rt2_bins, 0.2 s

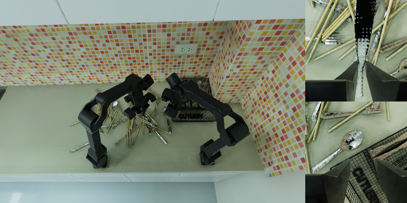R 275 -122 117, 25 14 -96, 86 -49 15, 36. L 235 54 100, -17 -8 -98, 69 -72 -6, 9. Camera -192 -15 896, 54 1 -84, -2 -100 -3

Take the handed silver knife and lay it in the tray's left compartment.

0 110 157 128 164 128 109 148 160 106 133 136 114 143 253
